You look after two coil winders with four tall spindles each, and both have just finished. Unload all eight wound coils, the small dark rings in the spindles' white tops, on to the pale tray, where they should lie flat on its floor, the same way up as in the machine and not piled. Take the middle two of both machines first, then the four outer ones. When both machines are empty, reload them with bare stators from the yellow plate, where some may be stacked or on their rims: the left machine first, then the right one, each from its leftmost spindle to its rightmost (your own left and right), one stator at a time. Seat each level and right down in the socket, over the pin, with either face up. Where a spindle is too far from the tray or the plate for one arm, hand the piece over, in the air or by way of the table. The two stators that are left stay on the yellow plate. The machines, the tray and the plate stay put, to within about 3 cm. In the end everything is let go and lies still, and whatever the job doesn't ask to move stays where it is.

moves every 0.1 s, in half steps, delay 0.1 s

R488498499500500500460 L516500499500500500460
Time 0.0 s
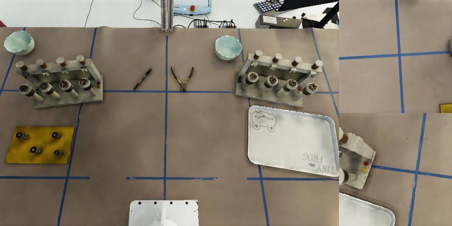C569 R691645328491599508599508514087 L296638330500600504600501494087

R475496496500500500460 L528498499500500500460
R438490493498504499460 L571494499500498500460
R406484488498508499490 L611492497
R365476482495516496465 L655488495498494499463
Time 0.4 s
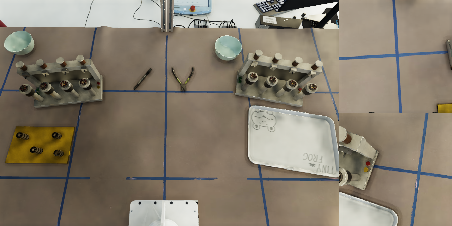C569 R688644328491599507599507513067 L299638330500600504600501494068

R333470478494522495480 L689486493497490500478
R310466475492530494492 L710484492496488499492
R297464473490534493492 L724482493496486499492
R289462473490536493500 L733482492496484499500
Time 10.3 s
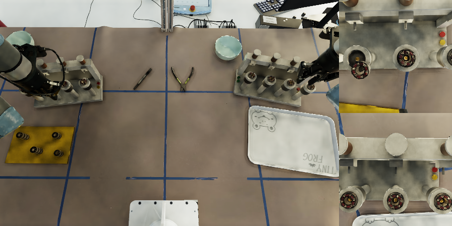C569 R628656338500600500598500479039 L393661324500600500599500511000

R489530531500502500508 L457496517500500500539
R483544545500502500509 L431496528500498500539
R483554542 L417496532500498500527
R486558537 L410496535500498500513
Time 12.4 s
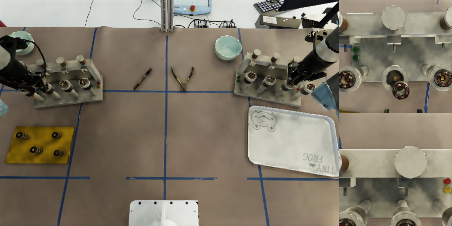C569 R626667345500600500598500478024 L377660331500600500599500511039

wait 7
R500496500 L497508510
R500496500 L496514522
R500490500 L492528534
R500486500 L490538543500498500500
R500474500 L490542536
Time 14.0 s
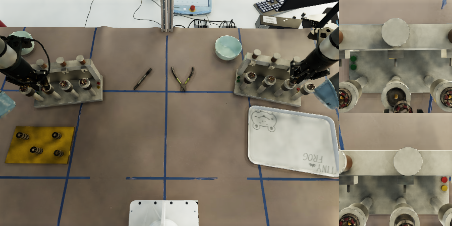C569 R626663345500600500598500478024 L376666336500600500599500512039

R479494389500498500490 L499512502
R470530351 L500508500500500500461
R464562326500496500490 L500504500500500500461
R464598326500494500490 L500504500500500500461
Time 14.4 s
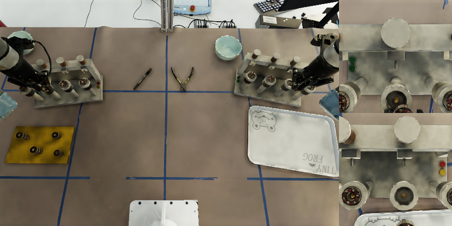C569 R624662333500600500598500479024 L376667337500600500599500512039

R467626336
R474644369 L500502500500500500472
R481654400 L498502499500500500475
R487638435 L498502499500500500475
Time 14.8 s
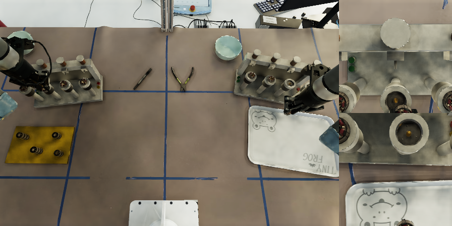C569 R619675314500600500598500481024 L376667337500600500599500512024

R496624459 L498502499499500502475
R498596476
R501576488
R502554494
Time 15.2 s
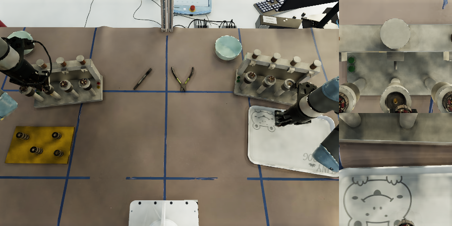C569 R618690308500600500598500481024 L376667337500600500599500512024

R501538498
R500524500500498500515
R500514500500498500515
R499508502500498500515
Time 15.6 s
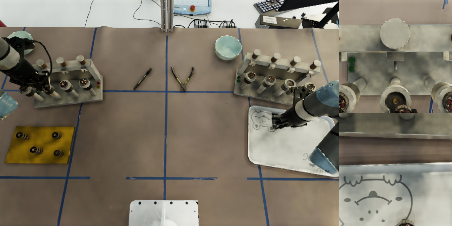C569 R618696307500600500598500481024 L376667337500600500599500512024

R499504502500498500515
R499502502500500500512
hold
hold
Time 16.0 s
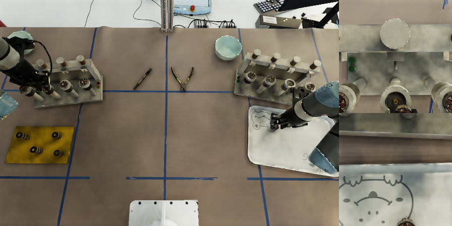C569 R618696308500600500598500482039 L376667337500600500599500512024

hold
R500488500 L498488499
R500476500 L498476499
R496444505 L504454491
R493414512 L514432485
R480384540 L539440459
R465364566500502500500 L563454435501502498490
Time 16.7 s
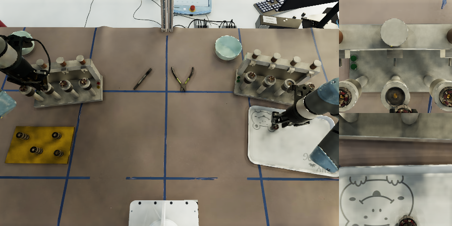C569 R618691308500600500598500482039 L377664336499600499599501512024

R452358599 L606480415
R442358625500504500500 L642502402500504500490
R443372640500506500500 L675516412500506500490
R446384650 L697524427500506500490
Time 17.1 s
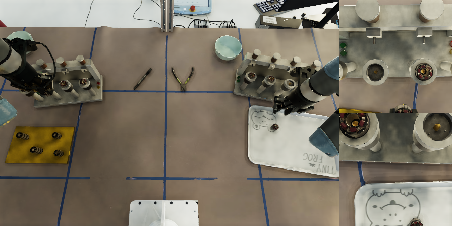C569 R612675319500600500598500481039 L388660327500600500599500511024

R457406638 L713526442500508500490
R467426626 L722528450500508500490
R478446599 L727530457500508500490
R486460577 L727530460500508500490
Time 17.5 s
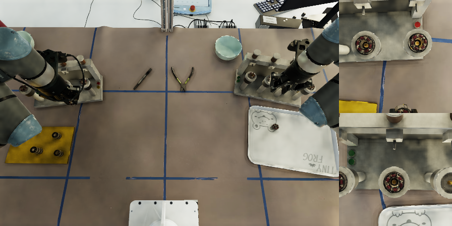C569 R607664335501600500598499479039 L412664320500600500600500508024

R491474551 L726532461500508500490
R496484532 L728532462500508500490
R499490517 L728530462500508500490
R501494508 L726530464500508500490
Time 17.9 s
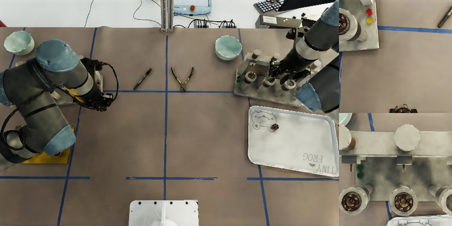C569 R605660343501600500598499479039 L440668315500600500600500505024

R502496504 L728530465500508500490
L728530465500508500490
L724532464500506500490
L721534465
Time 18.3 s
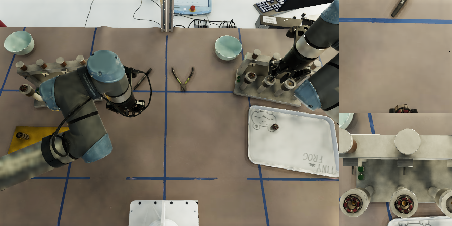C569 R605660343500600500598500479039 L467672311500600500600500502024

L684544470500504500490
L655556475
L606558483
L567556488
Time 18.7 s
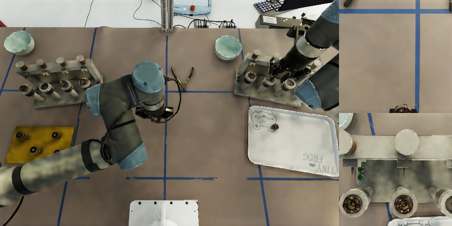C569 R605660344500600500598500479039 L490677308500600500600500500024

L538542494
L520526497
L510514497
L506506499
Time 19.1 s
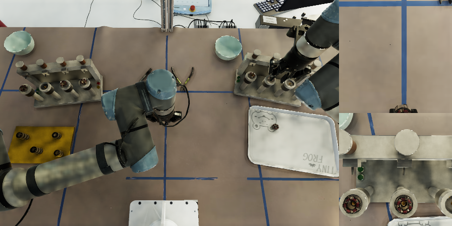C569 R605660344500600500598500479039 L496683307500600500600500499024

hold
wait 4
R501508511 L509502504
R503514522 L519504512
R506524535 L543516526
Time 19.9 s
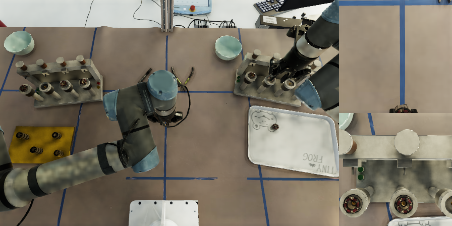C569 R605660344500600500598500479039 L497683307500600500600500499024

R508532546499500502500 L566524538
R507536540 L582544548
R506536532 L588560552
R503532520 L570568543
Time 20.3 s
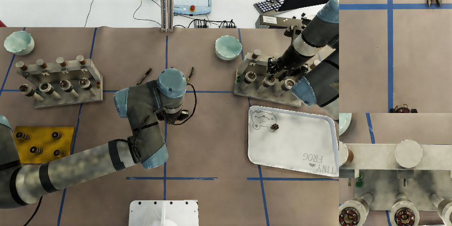C569 R606664348500600500598500479039 L504686310500600500600500499024

R501526511 L550572533
R501516506 L528564519
R498510503 L516556509
R499504502500500500461 L508542503
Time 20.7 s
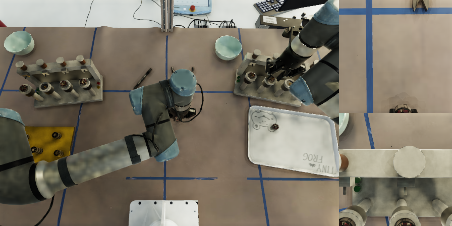C569 R607667350500600500598500479039 L511694315500600500600500499024

R499502502500500500461 L504532501
R499500502500500500461 L502520501500500500515
L500512500500500500515
R499500502500500500473 L500506500500500500515
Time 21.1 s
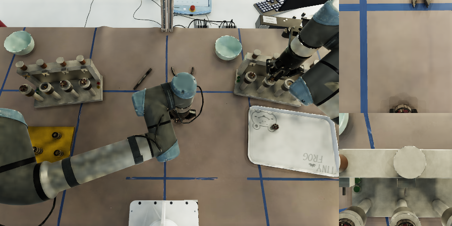C569 R607667350500600500598500479025 L511699315500600500600500499024

R499500502500500500475 L500504500500500500515
R500500500500500500475 L500502500500500500514
R500500500500500500475
hold
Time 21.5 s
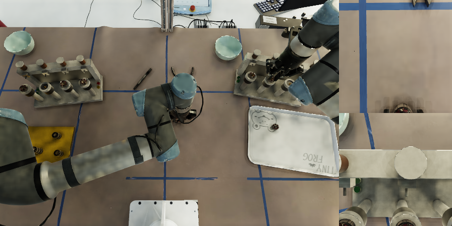C569 R606667350500600500598500479024 L511699315500600500600500499039

hold
R500498500 L500486500
R500496500 L500472500
R500490500 L482448504
R500486500 L462426506
R500474500 L413414519
R500462500 L369406526500498500500
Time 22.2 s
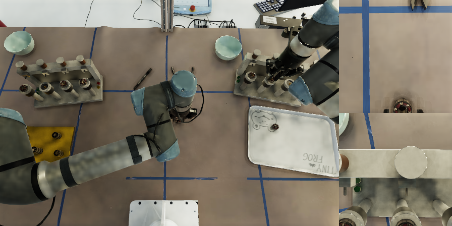C569 R606667350500600499598500479024 L510694315500600500600500499039

R499454484 L332410532500496500500
R500448467 L306414536500494500500
R498470423 L292420538500492500500
R499494383 L284426539500492500500
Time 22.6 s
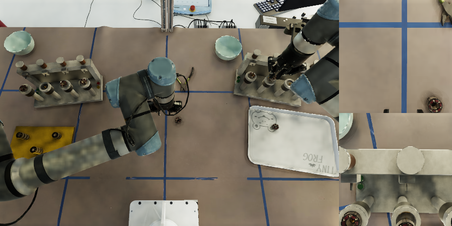C569 R606662348500600500598500479024 L493684318500600500600500500039

R496530344500498500490 L281430539500492500500
R494560317 L278432540500492500500
R493594318502496501490 L278434540500490500500
R494622327502494501490 L276436540500490500500
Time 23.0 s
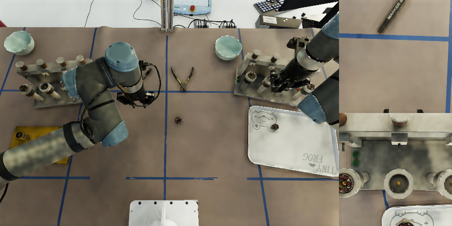C569 R605664332500600500598500479024 L468675323500600500600500504039

R496640361 L276440540500490500500
R497652392 L274442539500490500500
R499638429 L274448539500492500500
R501624456 L274452539500492500500
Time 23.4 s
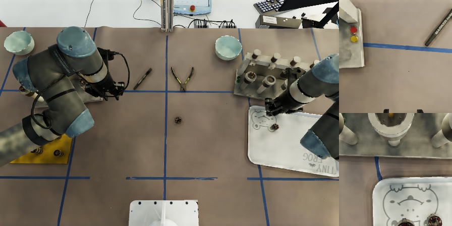C569 R604680315499600500598501481024 L441668328500600500600500508039

R504596475 L277458538500494500500
R503576487 L282462538500494500500
R503554492 L306470533
R502538497 L330478528
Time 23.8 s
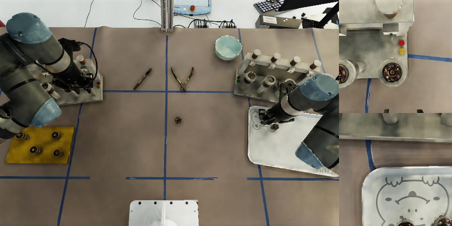C569 R604693311499600500598501482024 L415664333500600500599500511039

R501522498500500500515 L367484522
R501512498500500500515 L397490517
R501506498500500500515 L432494511
R501502498500500500515 L457496507
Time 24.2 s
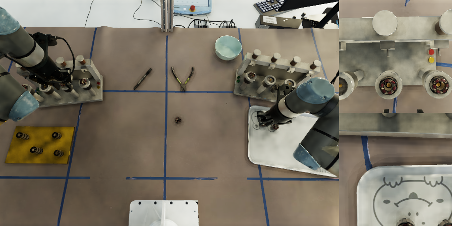C569 R605696310499600500598501482025 L398661336500600500599500511039

R500502500500500500512 L475498503
L486498502
L490498500
L493498500
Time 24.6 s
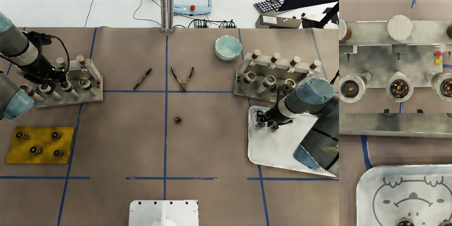C569 R605697310499600500598501482039 L394661336500600500599500511039

L494500501
hold
hold
hold
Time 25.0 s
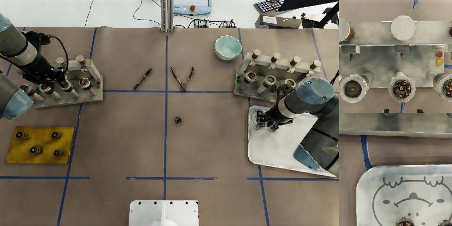C569 R605697310499600500598501482039 L394661337500600500599500512039

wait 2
R500484500 L499506512
R501470498 L497512523
R481442498 L498522536
R463416499 L498530546
R413406499500496500500 L498536539
R368400498500494500500 L500536530
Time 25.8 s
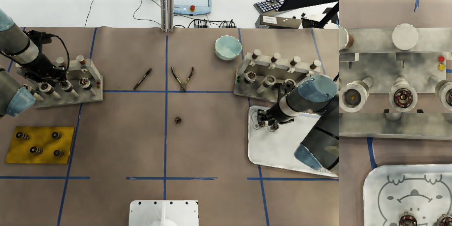C569 R603691310499600500598501482039 L393664340500600500599500512039

R328410497500490500500 L501532518
R300420495500488500500 L503526510
R284436493500486500500 L503518502
R274448493500486500500 L504510501
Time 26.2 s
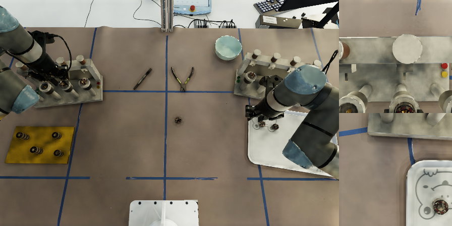C569 R584681310500600500599500485039 L392667343500600500599500512039

R269466492500486500500 L503506500500498500460
R266478493500486500500 L503502500500498500460
R266498493498486499500 L503502500500498500460
R265512494498486499500
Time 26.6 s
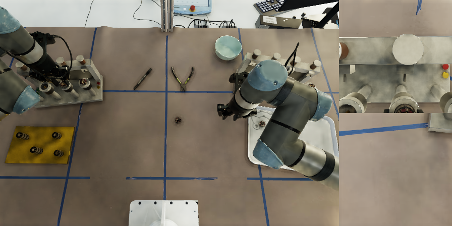C569 R557676310499600500600501491039 L392668343500600500599500512033

R271528494498486499500 L503500500500500500472
R275542494500488500500 L501502498500500500475
R308556494500490500500 L501500498500500500476
R339566493500494500500 L500500500500500500475
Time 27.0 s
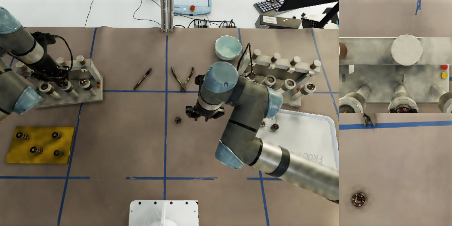C569 R529679309500600500600500497039 L393668343500600500599500513024

R386566494
R425562496
R457546497
R476530499
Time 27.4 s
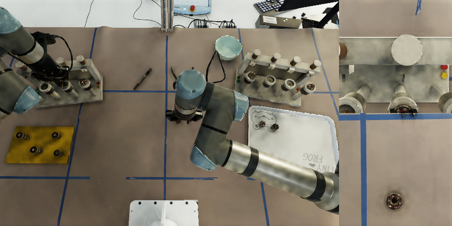C569 R514686309500600500600500499039 L393668343500600500599500513024

R488516499
R493508500
R496504499
hold
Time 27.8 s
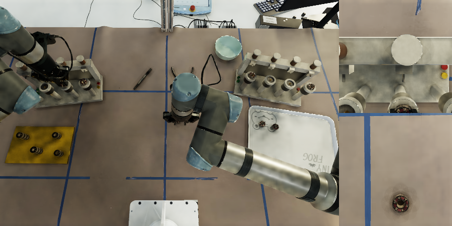C569 R512689309500600500600500499039 L393668343500600500599500513024

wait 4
R500506513
R499514524
R496528538
R495538549
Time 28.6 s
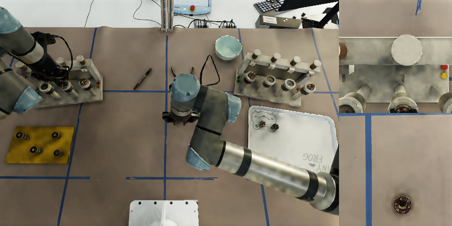C569 R511690309500600500600500499039 L393668343500600500599500513024

R496542542
R497544533
R499536522
R500530513
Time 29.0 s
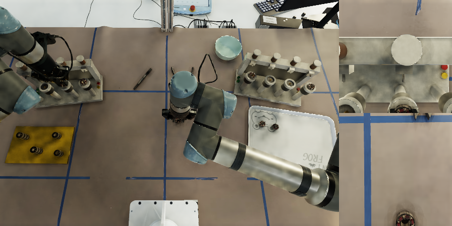C569 R511695314500600500600500499039 L393668343500600500599500513024

R501518508
R502510504
R502504504501498498460
R502500501501498498460
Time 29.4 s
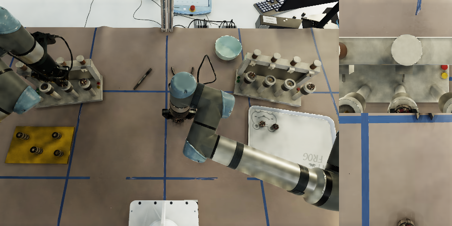C569 R511698315500600500600500499039 L393668343500600500599500513024

R502500501501498498460
hold
R500500500500500500473
R500500500500500500476
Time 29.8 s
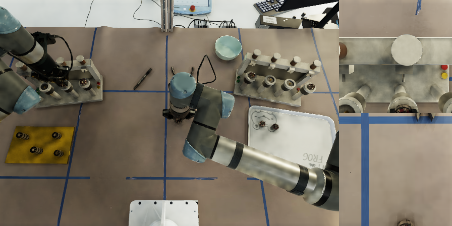C569 R511698315500600500600500499024 L393668343500600500599500513024

R500500500500500500476
R500500500500500500476
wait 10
R500486500
R500474500 L500498500
R511440499 L500492500
R522412497500502500490 L500486500
R566394493500504500490 L500476500
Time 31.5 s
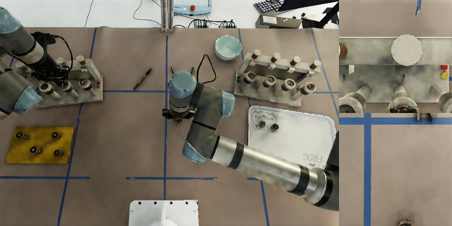C569 R511695315501600500600499500024 L393668343500600500599500513024

R607384486500506500490 L500464500
R653396478500508500490 L505446494
R686412471500510500490 L510434487
R710434466500512500490 L532444459
